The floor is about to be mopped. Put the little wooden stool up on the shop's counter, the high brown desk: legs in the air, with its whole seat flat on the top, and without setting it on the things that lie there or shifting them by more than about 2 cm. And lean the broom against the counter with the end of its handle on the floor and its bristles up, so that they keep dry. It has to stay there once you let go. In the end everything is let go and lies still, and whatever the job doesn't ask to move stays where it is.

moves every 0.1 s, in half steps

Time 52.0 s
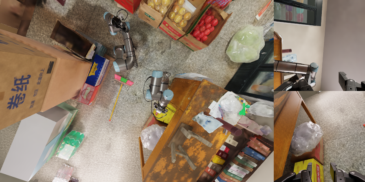C603 R564725149499570429418541541040 L492734332560442445453419535060

R347620551522492501500
R306660565529488502500
R340634552524490502500
R317666559529488502500
R295700565533488501500
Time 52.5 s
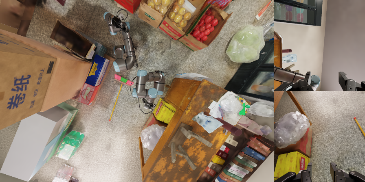C603 R539745158502579438416535542040 L492734332560442445453419535060

R333668552528490500500
R308710560533488501500
R359660544524490502500
R330708551532488502500
R372662538523492503500
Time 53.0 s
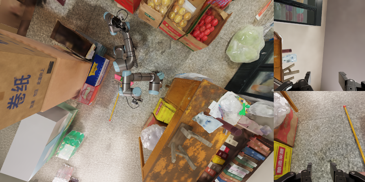C603 R513773166504587451414528542040 L492734332560442445453419535060

R340716548530490503500
R380668536523492503500
R352724545530490503500
R389674533524492502500
R367728541530490503500
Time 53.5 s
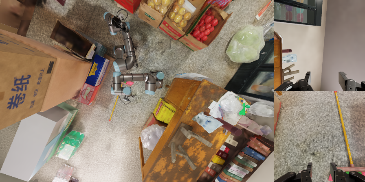C603 R494799172505593463412521542040 L492734332560442445453419535060

R400678531524492502500
R381730538530490503500
R374768542534488503500
R399724534527490503500
R398752537533490504500
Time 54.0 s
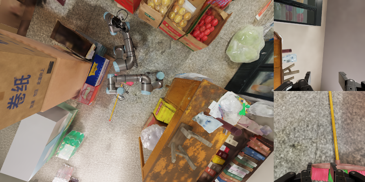C603 R475835178504598479409513540040 L492734332560442445453419535060

R407760536533490504500
R431708529525492504500
R436716529528492504500
R446708527525492504500
R452702526525492504500
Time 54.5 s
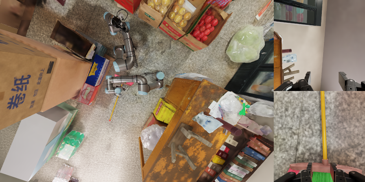C603 R464868183503600494407505537040 L492734332560442445453419535060

R463680524523492503500
R475638517518494503500
R485592511511496503500
R494554506507496500500
R497530502
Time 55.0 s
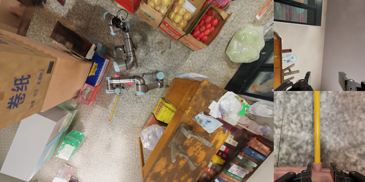C603 R459887186501600502406500535040 L492734332560442445453419535060

R500516500
R502510499
R502506499
R502502499
R502502499
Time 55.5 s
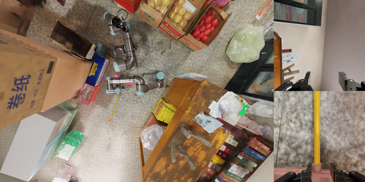C603 R460889186502600503406501534040 L492734332560442445453419535060

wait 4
R501510497498500501508
R502520496498500501508
R503530494498500501508
R503536494500500500508
R505540492
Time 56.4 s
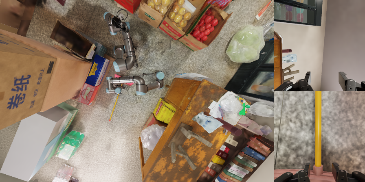C603 R460892185502600503406501534048 L492734332560442445453419535060

R505542492
R504534495
R502532496
R502530496
R502528496
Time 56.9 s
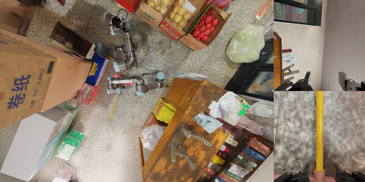C603 R461897184502600503406501534048 L492734332560442445453419535060

R503528498
R502526499
R502526499
R502522499
R502522499
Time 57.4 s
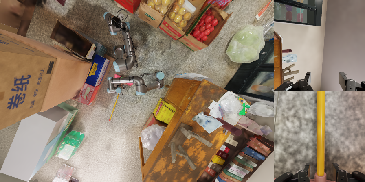C603 R461901184502600503406501534048 L492734332560442445453419535060

R502520499
R500518500
R500516500
R500514500
R500512500
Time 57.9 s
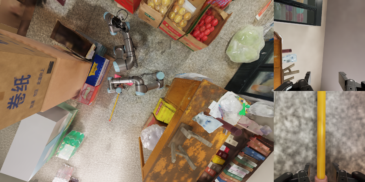C603 R461904184502600503406501534048 L492734332560442445453419535060

R500510500
R500510500
R500510500
R500510500
R500510500
